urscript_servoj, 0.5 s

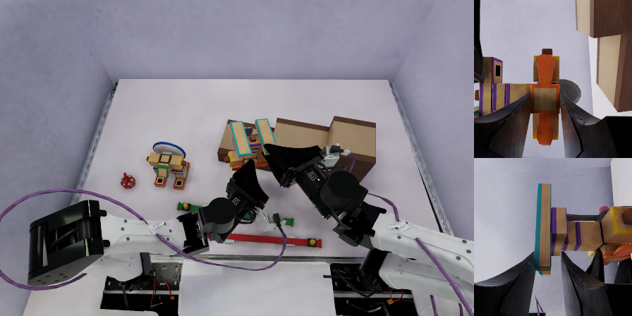R joints 54 58 26 34 22 96, 241 -32 274, 85 52 4, -2 11 -99, 26. L joints -72 78 25 46 -33 93, 234 11 196, 79 -60 -9, -1 14 -99, 31. Camera -110 32 836, 51 2 -86, 1 -100 -2
servoj([0.9382, 1.0093, 0.4570, 0.5896, 0.3782, 1.6703]) # right
rq_move(173) # right
servoj([-1.2498, 1.3566, 0.4403, 0.8099, -0.5842, 1.6179]) # left
rq_move(160) # left

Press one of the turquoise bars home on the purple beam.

servoj([0.9301, 1.0084, 0.4577, 0.5946, 0.3702, 1.6832]) # right
rq_move(255) # right
servoj([-1.2492, 1.3610, 0.4419, 0.8193, -0.5841, 1.6197]) # left
rq_move(255) # left
